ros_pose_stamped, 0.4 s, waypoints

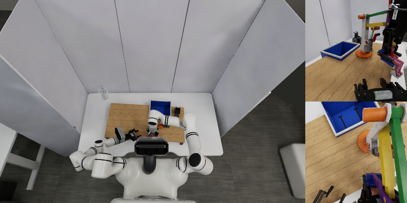R 286 -17 182, 3 -1 -100, -48 -88 0, 32. L 310 100 129, 42 -79 -45, -88 -47 0, 41. Camera -162 13 1510, 48 -2 -87, -1 -100 2
right_pose: {position: {x: 0.2861, y: -0.0166, z: 0.1815}, orientation: {x: 0.969, y: -0.248, z: 0.015, w: 0.001}}
right_gripper: {position: 0.0317}
left_pose: {position: {x: 0.3098, y: 0.1000, z: 0.1293}, orientation: {x: 0.730, y: -0.437, z: 0.452, w: 0.269}}
left_gripper: {position: 0.0407}

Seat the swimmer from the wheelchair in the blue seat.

right_pose: {position: {x: 0.2859, y: -0.0168, z: 0.1813}, orientation: {x: 0.968, y: -0.249, z: 0.014, w: 0.002}}
right_gripper: {position: 0.0472}
left_gripper: {position: 0.0410}
